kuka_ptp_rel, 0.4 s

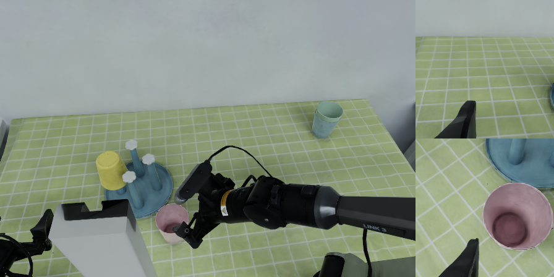R joints 55 68 -31 -2 18 2, 174 -56 147, 38 51 -77, 80 -60 -1, 100. L joints -4 -2 0 0 20 -4, 177 282 174, 96 -9 -27, -8 -100 5, 100. Camera -130 -55 727, 65 -7 -76, -10 -100 0

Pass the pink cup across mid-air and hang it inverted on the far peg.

R: PTP_REL {A1 1.90, A2 1.54, A3 -1.64, A4 0.40, A5 0.97, A6 -0.66}
